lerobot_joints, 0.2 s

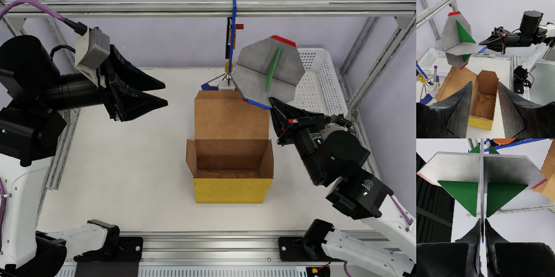R joints 49 41 55 -12 34 101, 232 -141 443, 96 27 3, -3 22 -98, 3. L joints -18 67 107 -37 61 -2, 176 92 546, 20 -98 1, -98 -20 1, 35. Camera -167 1 954, 51 1 -86, 0 -100 -1
{"right_j1.pos": 49.4, "right_j2.pos": 41.0, "right_j3.pos": 54.8, "right_j4.pos": -11.7, "right_j5.pos": 34.2, "right_j6.pos": 100.7, "right_grip.pos": 4, "left_j1.pos": -18.0, "left_j2.pos": 67.4, "left_j3.pos": 106.7, "left_j4.pos": -37.1, "left_j5.pos": 61.1, "left_j6.pos": -1.8, "left_grip.pos": 42}

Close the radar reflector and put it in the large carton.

{"right_j1.pos": 63.3, "right_j2.pos": 41.0, "right_j3.pos": 44.2, "right_j4.pos": 14.4, "right_j5.pos": 38.3, "right_j6.pos": 107.5, "right_grip.pos": 0, "left_j1.pos": -17.8, "left_j2.pos": 67.1, "left_j3.pos": 106.3, "left_j4.pos": -36.2, "left_j5.pos": 58.8, "left_j6.pos": -2.4, "left_grip.pos": 43}
